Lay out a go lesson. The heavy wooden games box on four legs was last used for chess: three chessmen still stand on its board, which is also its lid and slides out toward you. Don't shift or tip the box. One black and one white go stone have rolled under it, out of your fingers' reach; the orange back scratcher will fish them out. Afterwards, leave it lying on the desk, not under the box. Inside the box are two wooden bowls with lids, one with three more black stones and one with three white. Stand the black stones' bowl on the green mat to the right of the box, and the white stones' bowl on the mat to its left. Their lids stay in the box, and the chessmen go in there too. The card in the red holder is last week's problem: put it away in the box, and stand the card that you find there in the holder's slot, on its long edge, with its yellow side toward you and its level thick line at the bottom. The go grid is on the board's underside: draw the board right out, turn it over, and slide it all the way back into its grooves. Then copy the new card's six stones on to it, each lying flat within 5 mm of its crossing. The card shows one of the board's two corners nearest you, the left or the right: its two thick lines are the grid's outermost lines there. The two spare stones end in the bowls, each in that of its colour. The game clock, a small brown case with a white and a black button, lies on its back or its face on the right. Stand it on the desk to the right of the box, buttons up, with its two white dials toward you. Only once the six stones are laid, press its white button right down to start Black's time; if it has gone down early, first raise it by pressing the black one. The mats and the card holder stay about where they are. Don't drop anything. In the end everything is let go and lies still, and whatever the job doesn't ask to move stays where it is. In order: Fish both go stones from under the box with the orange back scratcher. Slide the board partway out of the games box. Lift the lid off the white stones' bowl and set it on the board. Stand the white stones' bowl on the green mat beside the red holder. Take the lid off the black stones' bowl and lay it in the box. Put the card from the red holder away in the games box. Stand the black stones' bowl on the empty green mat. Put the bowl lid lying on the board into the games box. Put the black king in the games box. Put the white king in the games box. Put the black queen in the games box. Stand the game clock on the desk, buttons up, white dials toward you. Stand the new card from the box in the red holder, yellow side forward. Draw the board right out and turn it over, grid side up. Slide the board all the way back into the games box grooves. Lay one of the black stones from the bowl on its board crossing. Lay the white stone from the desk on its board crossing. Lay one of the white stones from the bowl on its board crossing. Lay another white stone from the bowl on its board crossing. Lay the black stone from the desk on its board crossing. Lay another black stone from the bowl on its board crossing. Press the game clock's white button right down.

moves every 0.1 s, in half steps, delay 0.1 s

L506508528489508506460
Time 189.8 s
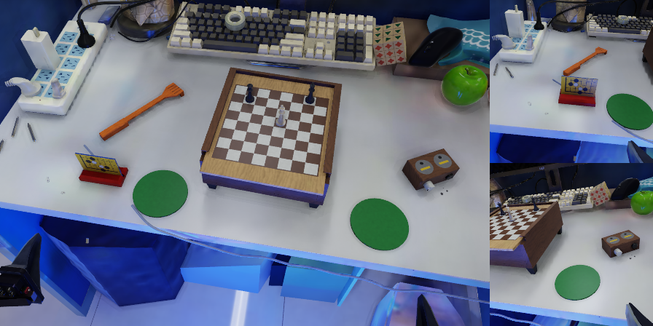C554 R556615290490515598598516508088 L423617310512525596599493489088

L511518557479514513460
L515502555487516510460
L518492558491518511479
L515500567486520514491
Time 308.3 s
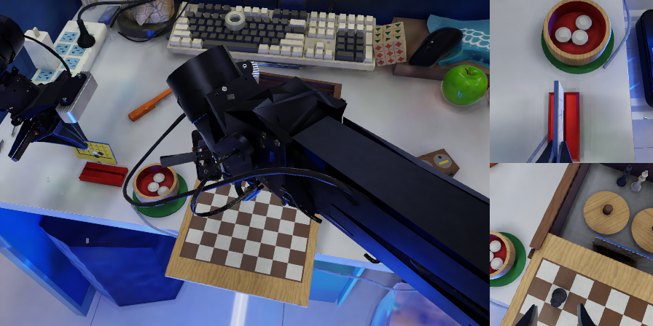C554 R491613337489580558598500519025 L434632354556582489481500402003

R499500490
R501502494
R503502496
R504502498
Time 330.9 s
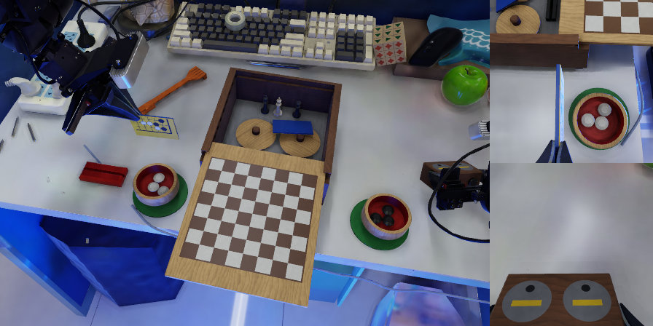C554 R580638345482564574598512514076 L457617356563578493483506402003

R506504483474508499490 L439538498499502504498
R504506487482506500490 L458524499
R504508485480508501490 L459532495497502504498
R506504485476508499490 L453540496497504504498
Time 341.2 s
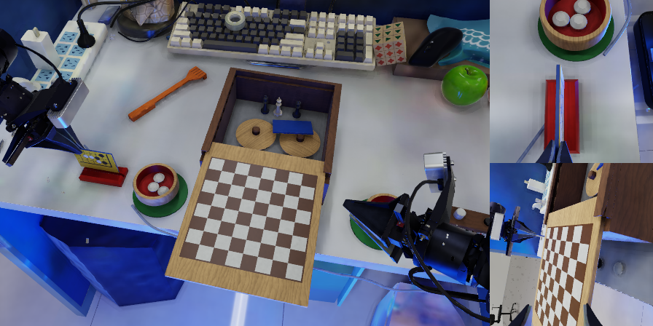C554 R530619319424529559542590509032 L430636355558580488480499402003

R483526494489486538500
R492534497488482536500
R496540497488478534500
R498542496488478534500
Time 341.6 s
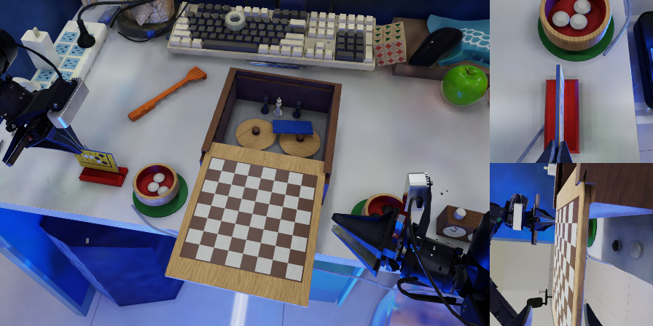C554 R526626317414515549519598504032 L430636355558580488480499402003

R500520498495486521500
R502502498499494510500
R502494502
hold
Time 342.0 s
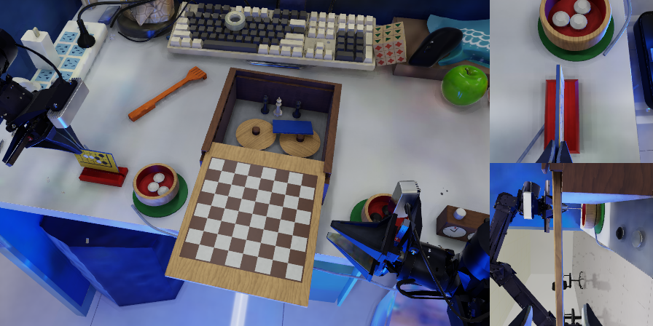C554 R526629317409505541507600502032 L430636355558580488480499402003

R490504503498490502500
R476504505499478506500
R468502504499470506500
R466500500501468508500
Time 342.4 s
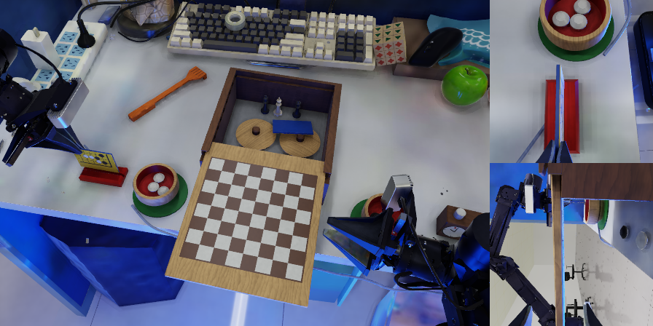C554 R523630318405503531504600503032 L430636355558580488480499402003

R470500502501480504500
R474502499498492502500
R484502502
R494502503
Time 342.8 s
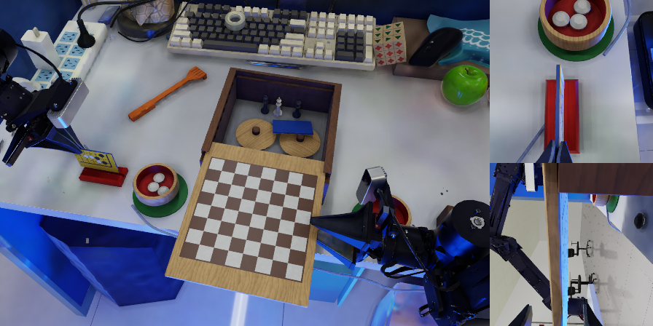C554 R519629318402500521501600504032 L430636355558580488480499402003

R501502504
R501502504
R501504504
R501504504
R501502504500502500468
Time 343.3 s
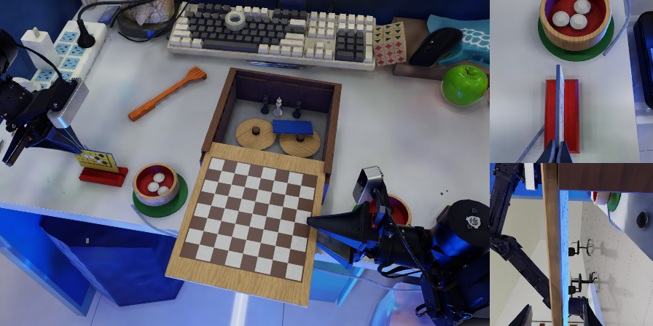C554 R518629318402500521501600504032 L430636355558580488480499402003

R500500502500500500468
R500500500500500500482
R500500500500500500495
R500500500500500500495
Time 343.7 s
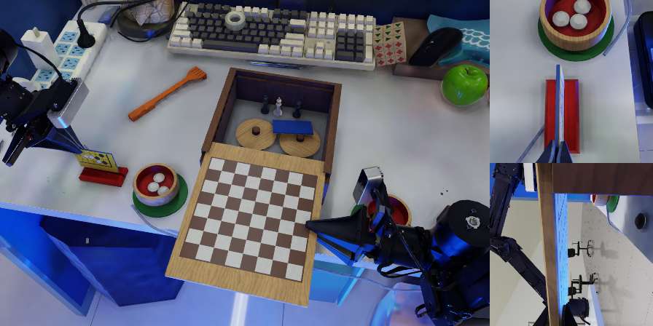C554 R518630318402500522501600503006 L430636355558580488480500402003

R500500500500500500495
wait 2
R497498490
R495498480498500500495
R494496472
R494496467496496501495
R494494469
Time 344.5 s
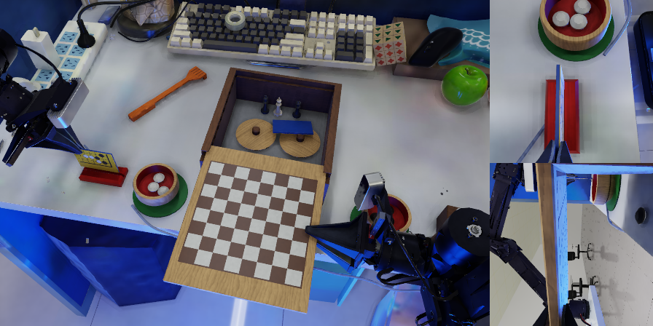C554 R517630315403501524501600502006 L430636355558580488480500402003

R494494471496498502495
R492484473
R493476479
R494474485
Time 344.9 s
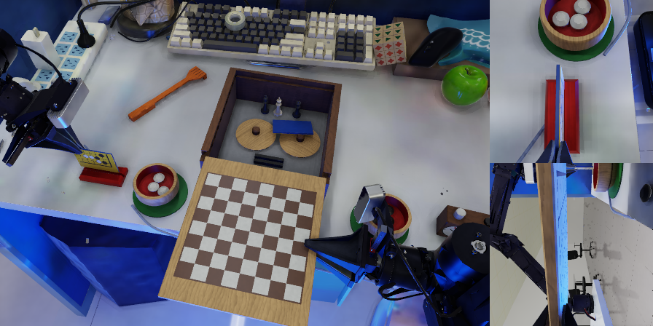C554 R516628310403500523500600500006 L430636355558580488480500402003

R497482492
R497486494
R499484494
R499482492
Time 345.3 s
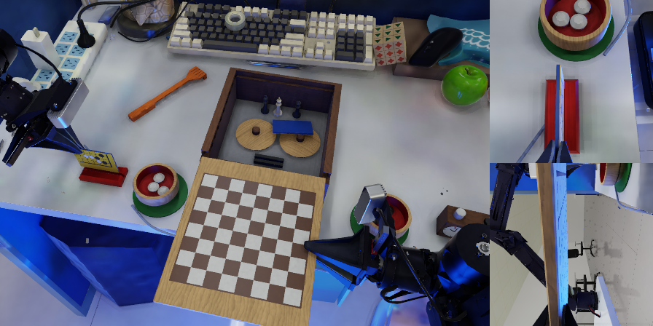C554 R516625309403500522500600500006 L430636355558580488480500402003

R497482492
R497482492
R497488494
R500492498
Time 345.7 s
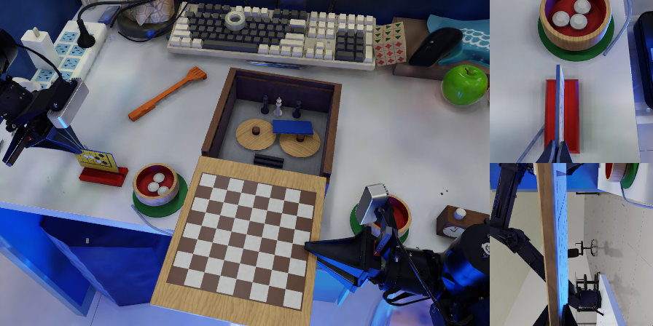C554 R516623307403500522500600500006 L430636355558580488480500402003

R500496500
R500496500
R500494500
R500494500
R500496500
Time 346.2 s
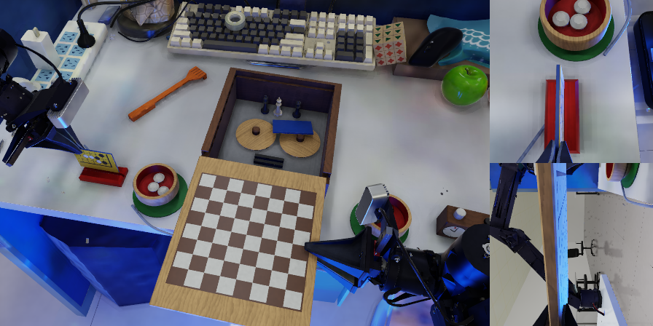C554 R516622307403500522500600500006 L430636355558580488480500402003

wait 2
L500506502
L500512502
L500512502
L502514500
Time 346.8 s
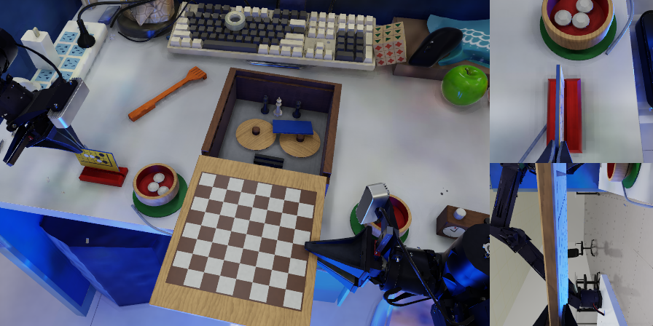C554 R516622307403500522500600500006 L430636355558580489480500402003

L502514498
L502514498
L502514498
L502514498
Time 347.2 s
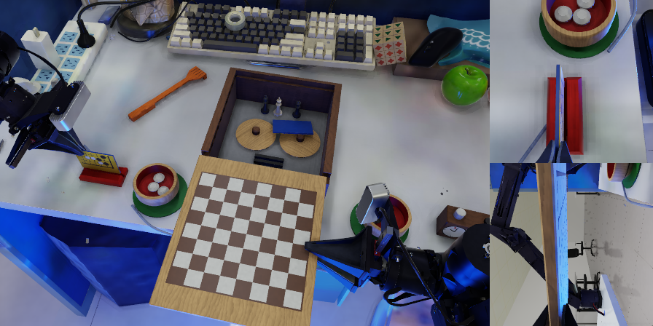C554 R516622307403500522500600500006 L430638355558580488480500402003

L500516498
L500516500
L500516500
L500512500
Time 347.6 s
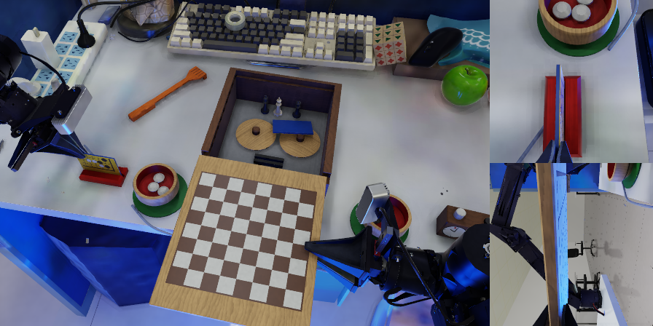C554 R516622307403500522500600500006 L430639355558580488480500402003

L500508500
L500508500
L500508500
L500508500
L500508500
L500500500
hold
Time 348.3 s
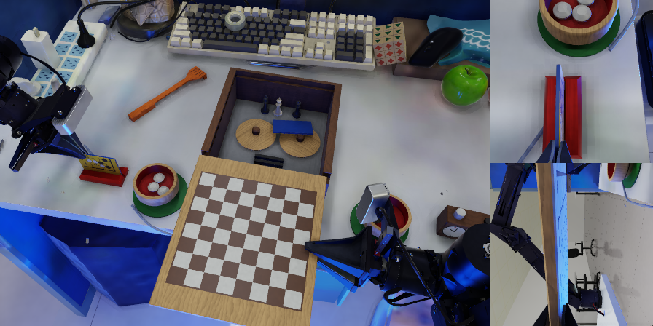C554 R516622307403500522500600500006 L430640355559580488480500402003

hold
hold
R500500500543500488495 L500500500500500500514
R500500500586500479495 L500500500500500500514
R500502500612500474495 L504474487502488498511
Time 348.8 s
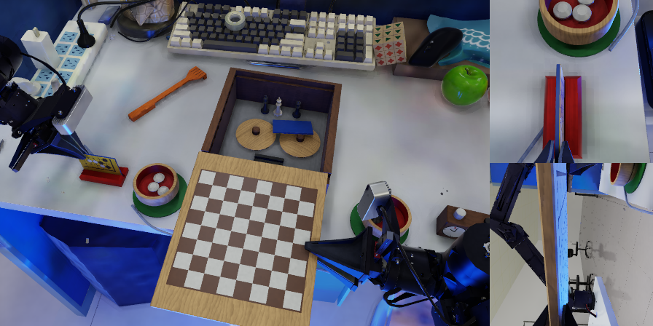C554 R516622307403500522504599515006 L430640355559580488480500402009

R500504498617500473495 L509444477501478494500
R500502498580500482495 L510442487503480494500
R500502500582500481495 L522452481505472491500
R500502500600500477495 L532466464503462490500
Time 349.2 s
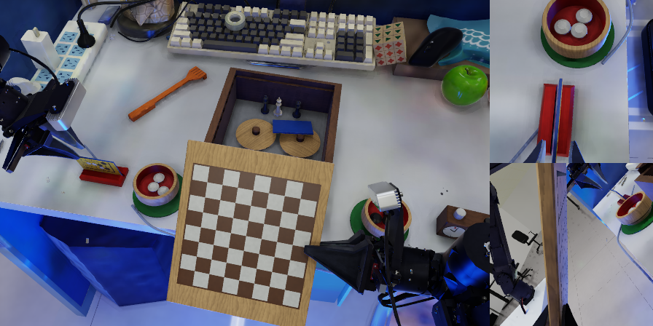C554 R516622307403500523516571569006 L431634351560580494490501401015

R500502500619500472495 L542456462506456487500
R498502498623500472495 L546450468510454485500
R498502498623500472495 L542456466506452485514
R500500498623500472495 L542456466506452485514
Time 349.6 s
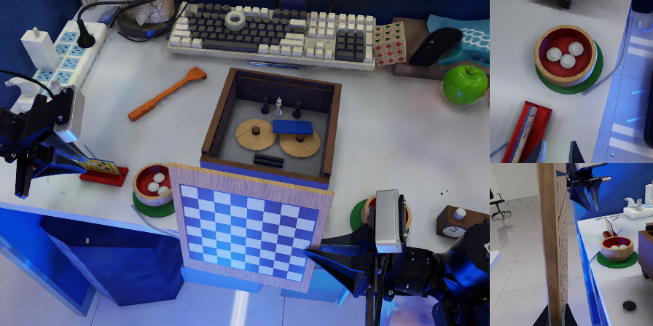C554 R516622307403500523523506597006 L438628342562577512515503401018

R500502500623500472495 L540454467506452487508
R500502500623500472495 L538456467507452489500
R500502500623500472495 L536458467505452489500
R500504500623500472495 L534460465504452487500
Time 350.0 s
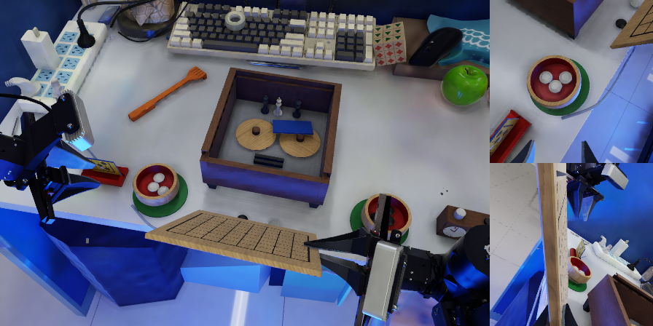C554 R516622307403499522516426566006 L447620332559573534546504411029

R500506500623500472495 L534460465504450487500
R500506500621500470495 L534458463504450487500
R501512504578500482495 L540468463505458489500
R501522508533500492495 L543480460505464489500
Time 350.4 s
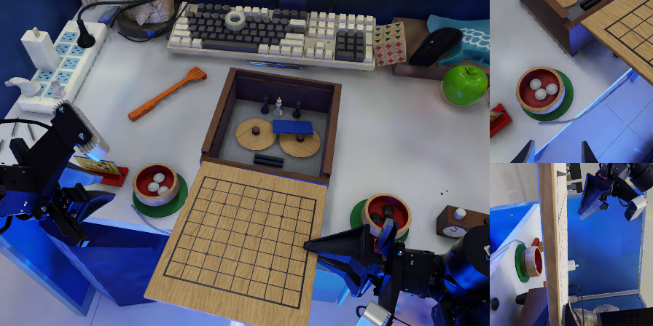C554 R516623307402499522502400508006 L454615324552570549565504424029

R501524508508500497495 L540488463503470492500
R501522508 L542486464503470492500
R501524510 L545486462505470491500
R503524510 L542486462505472491500
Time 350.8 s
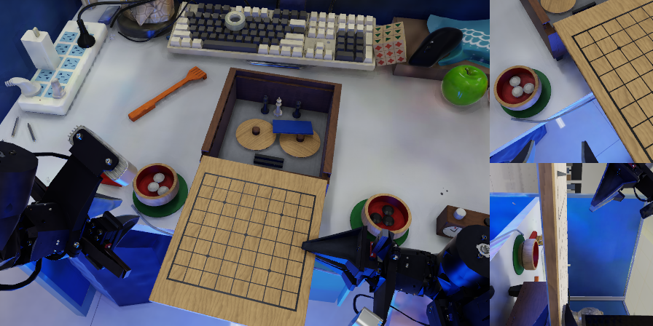C554 R516627309402500522500400499006 L464613313545568558577503437029

R502514504 L542488466505472491500
R502506500 L548490466503472492500
R500504498 L546492468503476492500
R500504498 L549494475503480492500
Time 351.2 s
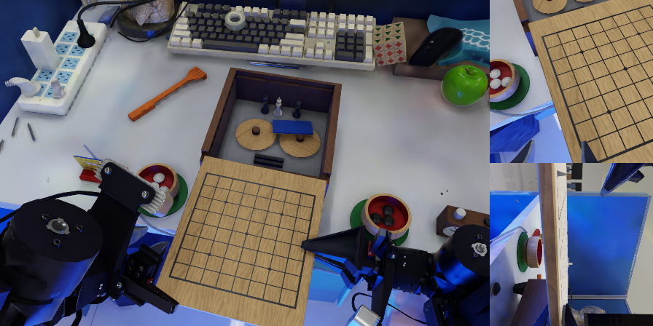C554 R516628310403500522500400498006 L474613304539566564584502446029

R500504498 L554500479503484494500
R500504500 L552502481503488494500
R500504500 L531494492503490494500
L528492498503492494500
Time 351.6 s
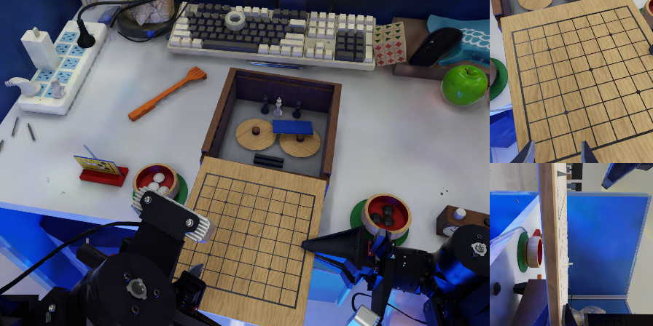C554 R516628310403500522500400499006 L482615300536566566587502450029

L530494498503494496500
L530498496503496496500
L524496499503496494500
L520492501503496494500
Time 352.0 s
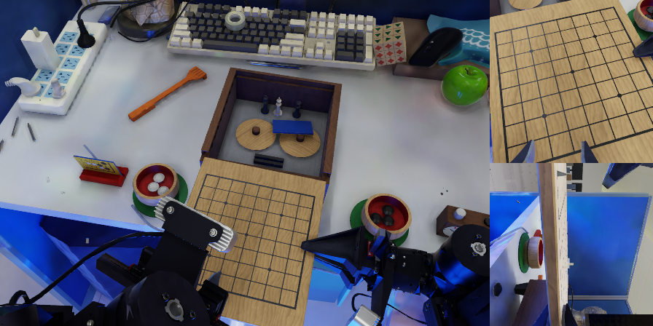C554 R516628310402500522500400499006 L488616298536566566587502451029

L518492502503496496500
L519492504505496495500
L516494502503496496500
L516492502503496496500
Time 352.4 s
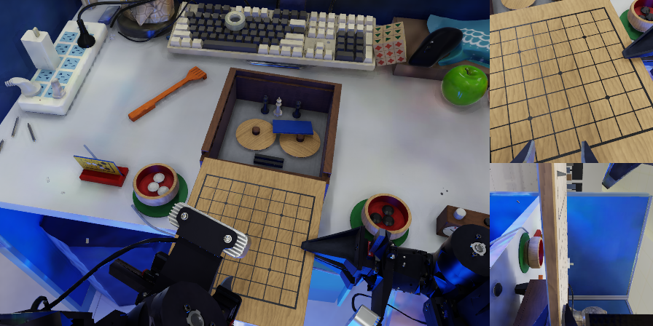C554 R516628310402500522500400499006 L490617297536566566587502451029

L513490504503496496500
L507490505503496496500
L503490506503496496500
L503490506503496496500
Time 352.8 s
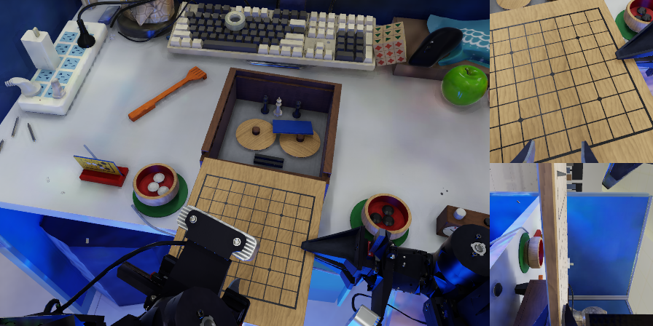C554 R516628310402500522500400499006 L492617296536566566587501451029

L503490508503496496500
L503490508503496496500
L503492506
L501494504
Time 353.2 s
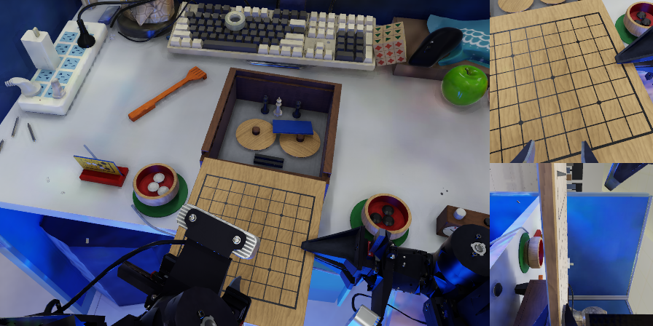C554 R516628310402500522500400499006 L492616297536565567588501452029

hold
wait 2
R502502504
R507504509
R507504509498500500495
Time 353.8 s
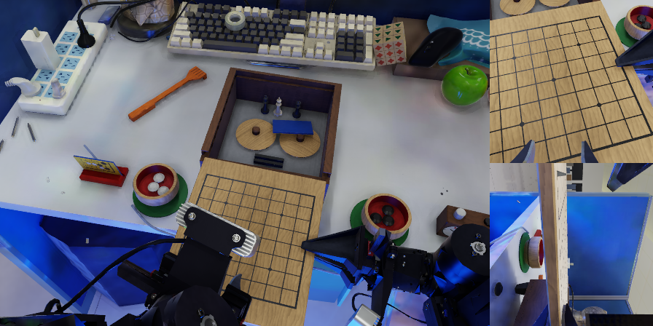C554 R516629310402500522500400499006 L492616297536564568588501453029

R505506505
R500508502
R500506502
hold
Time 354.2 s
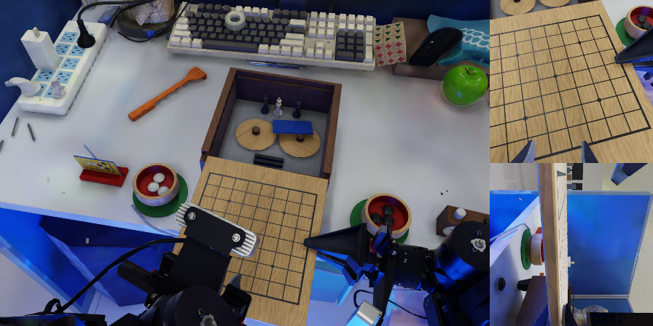C554 R517630311402500522500400499006 L492616297536564568588500453029

hold
hold
R501502506
R502502512
R501502510
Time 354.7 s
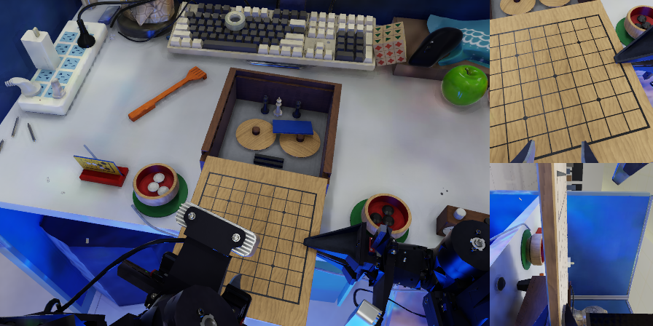C554 R517630312402500521500400498006 L492616297536564568588500453029

R504500512
R504500514
R504502512
R504502512
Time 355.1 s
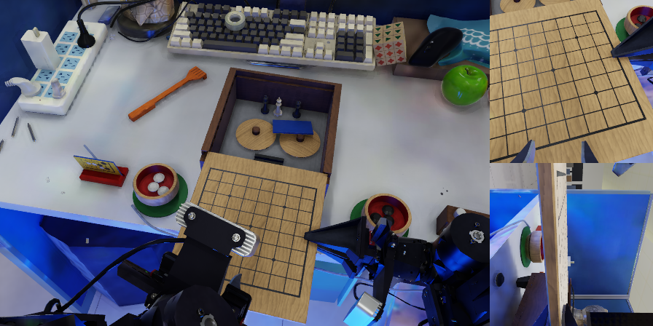C554 R517630314402500521500400499006 L492616297536564568588500453029

R504502516
R504502514
R504500514
R504500516
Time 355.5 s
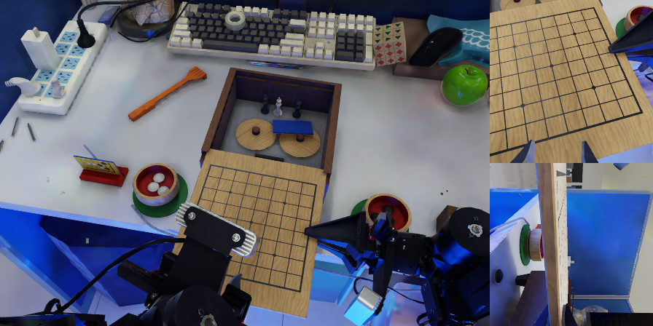C554 R518630316402500520500400499006 L492616297536564568588500453029

R505502520
R507502519
R507500519498500500495
R505500520
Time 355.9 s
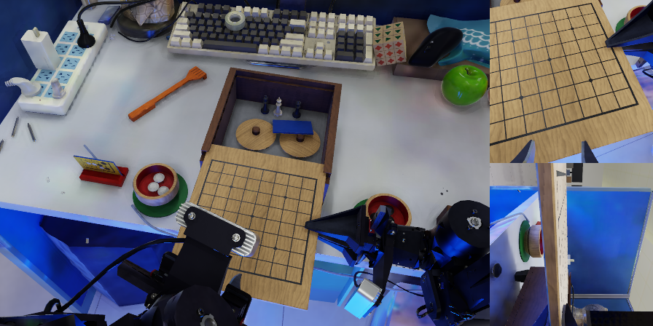C554 R518630318402500520500400498006 L492616297536564568588500453029

R504502512
R501502504
hold
hold
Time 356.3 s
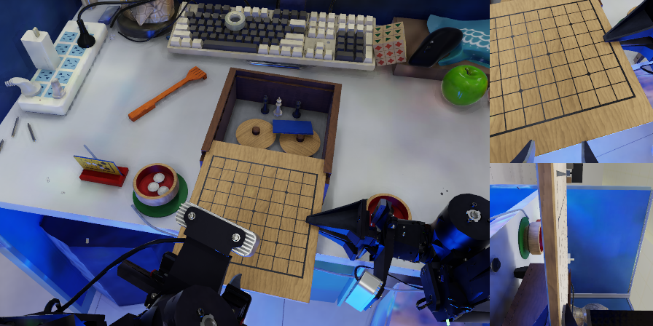C554 R519630320402500520500400499006 L492616297536564568588500453029

L500506498513506508500
L502512498524512517500
L501516496531516522500
L502516498533516524500
L502514498534516526500
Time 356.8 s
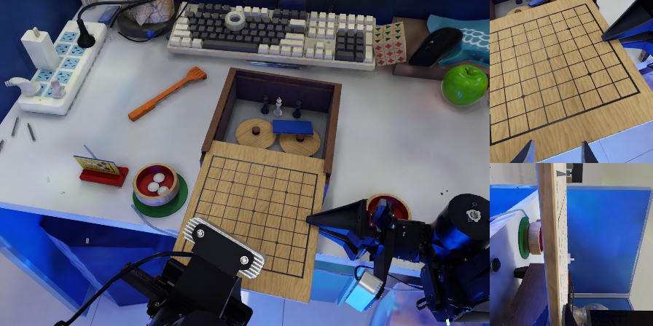C554 R519630320402500520500400499006 L492618297535556575584517448029

L504512498534516526500
L502512498532516526500
L502512498532516528500
L503510496532514530500
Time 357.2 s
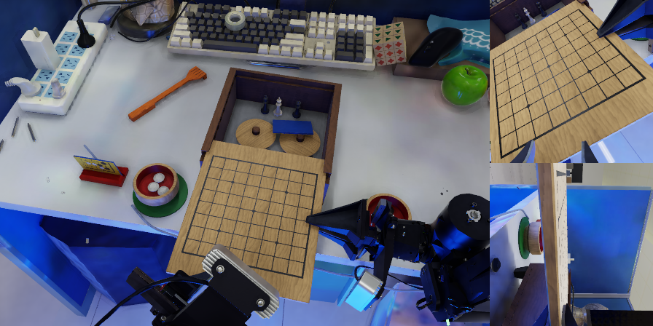C554 R519630320402500520500400499006 L493620297535547581576537446029

L503510494532514530500
L501510496532512530500
L501508496530510532500
L501506494530508532500
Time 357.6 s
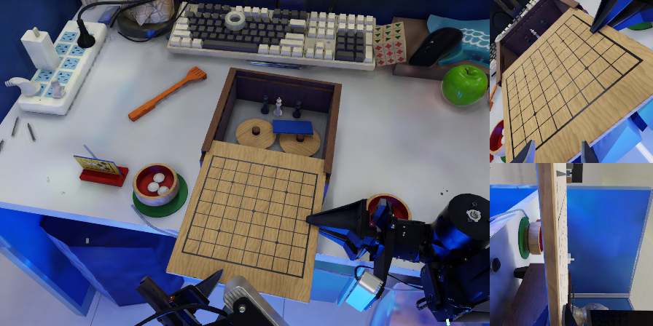C554 R519630320402500520500400499006 L493622296534535587561563451029

L501506494530506532500
L501506494529504535500
L501504494529504535500
L499504492527502537500
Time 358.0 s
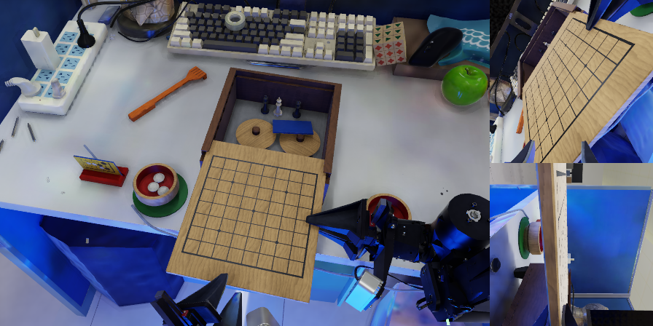C554 R519630320402500520500400499006 L493622295530525592544582463029

L499502492527500537500
L501502492527500537500
L501502494527500535500
L499504492525500537500
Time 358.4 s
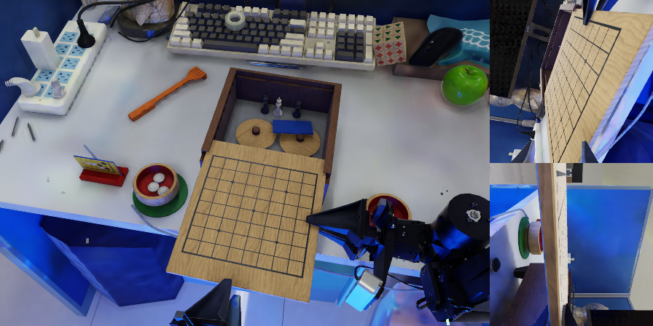C554 R518630320402500520500400499006 L494623294525516595525594478029

L499504492525498537500
L501516492525500537500
L501524492525500535500
L506530515517500522500
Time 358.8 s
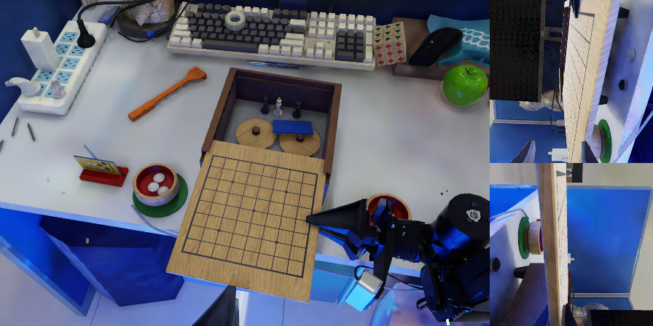C554 R518630320402500520500400499006 L494626293521506598503600493029

L511532539509502509500
L511520541
L512508527500506502500
L512502513500506500500
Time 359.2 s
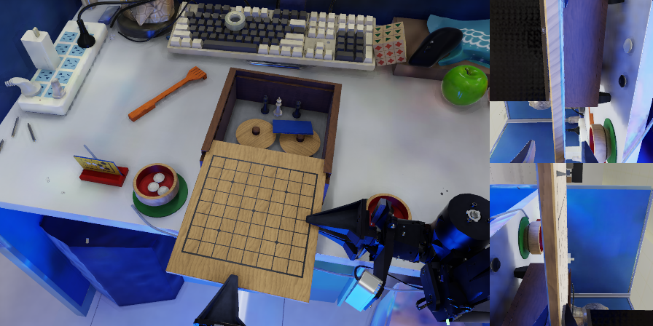C554 R518630320402500520500400499006 L494630299519503598500600497029

L509504509500506502500
L508502503500506502500
L506504499500506502500
L506504497500506502500
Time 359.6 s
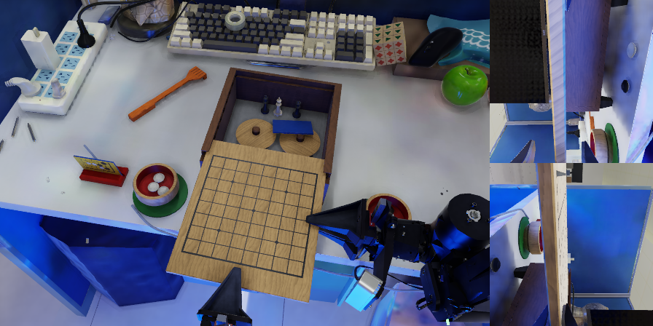C554 R518630320402500520500400499006 L495629301519503598500600497029

L506504497
L504504498500506502471
L504504498500506502471
L504504498500504502484
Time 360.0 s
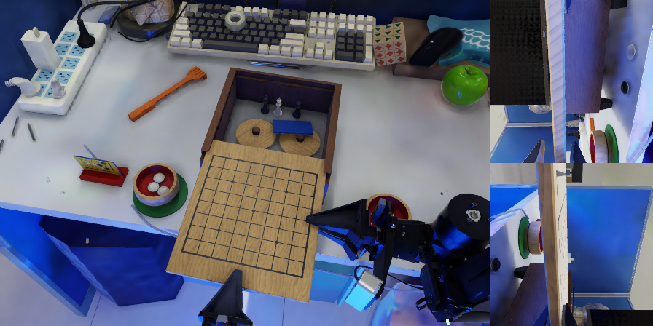C554 R518630320402500520500400499006 L495630301520503598499600497012

L504502499500502500495
L502502500500502500495
L502502500500502500495
hold
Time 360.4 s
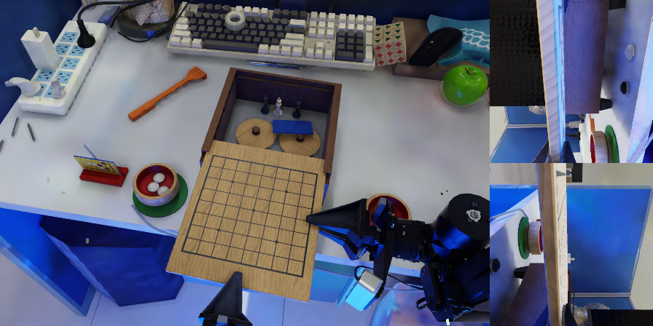C554 R518630320402500520500400499006 L495630301521503598499600497007

hold
R502500500502500500521
R502500500502500500521
R500498500504500499515
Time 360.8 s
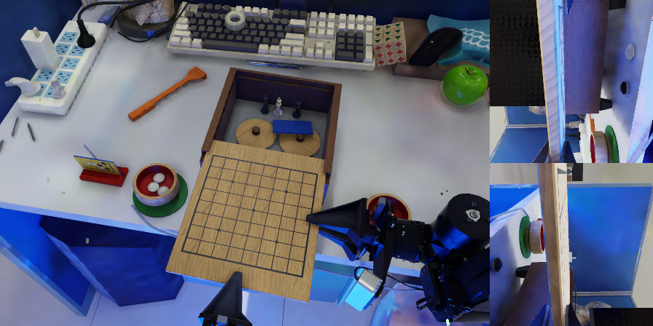C554 R519631321402500522500400502017 L495630301521503598499600497007

R497490490508494499500
R497492492508494499500
R497492492506494499500
R497492494506496499500
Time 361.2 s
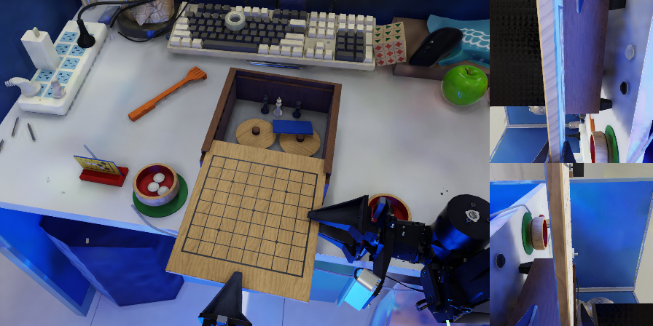C554 R519631321403500522500400502025 L495630301521503598499600497007

R509494495
R523498493501498496500
R545500490498512488500
R557502489494522485500
